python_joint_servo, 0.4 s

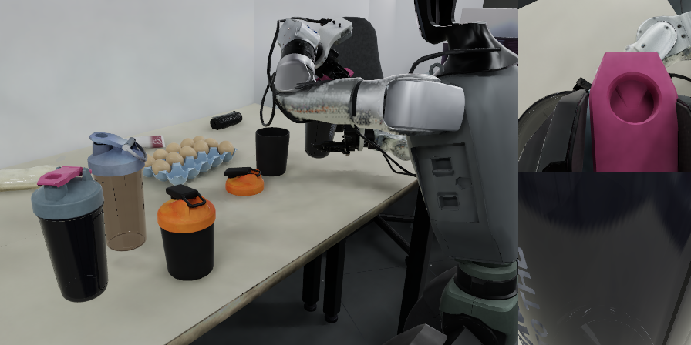R joints -23 -28 0 24 15 -22 41, 371 -156 85, 80 60 -1, 57 -76 31, 69. L joints -99 26 -41 22 -30 32 -67, 290 -120 251, -12 -86 -50, -92 28 -27, 34. Camera -230 706 411, 63 -68 -37, -73 -68 0
right.servo_j([-0.405, -0.491, 0.006, 0.416, 0.258, -0.385, 0.709])
right.gripper.move(0.069)
left.servo_j([-1.731, 0.459, -0.716, 0.384, -0.516, 0.566, -1.173])
left.gripper.move(0.034)

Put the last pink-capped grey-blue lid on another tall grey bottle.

right.servo_j([-0.379, -0.511, -0.005, 0.384, 0.277, -0.363, 0.723])
right.gripper.move(0.028)
left.servo_j([-2.073, 0.084, -0.811, 1.235, -0.384, 0.223, -1.360])
left.gripper.move(0.000)
